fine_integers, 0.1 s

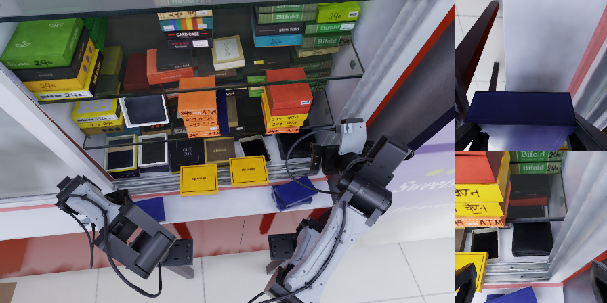R 193 -271 314, 85 2 -53, 3 -100 2, 98. L 116 317 76, 14 -24 -96, 98 16 10, 68. Camera -147 15 896, 50 -2 -87, -5 -100 -1
19275,-27072,31362,27417,629,15257,9808,11553,31743,7566,18730,21846,-1342,6782

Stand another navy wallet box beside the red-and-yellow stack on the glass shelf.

19276,-27061,31377,27413,636,15267,9820,11845,32024,9772,20977,20689,864,5790
